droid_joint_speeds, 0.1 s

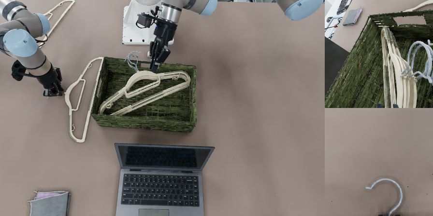R joints 37 -85 101 -68 114 -201, 394 -390 16, 0 0 -100, -99 12 0, 20. L joints -10 -121 -107 -112 -60 -2, 373 13 157, 62 -30 -72, -78 -34 -53, 18. Camera 855 -11 824, -42 7 -91, 5 100 5

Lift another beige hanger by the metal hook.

[0.00, 0.00, 0.00, 0.00, 0.00, 0.00, 0.80, 0.02, -0.02, -0.42, 0.45, 0.02, -0.01, 0.80]
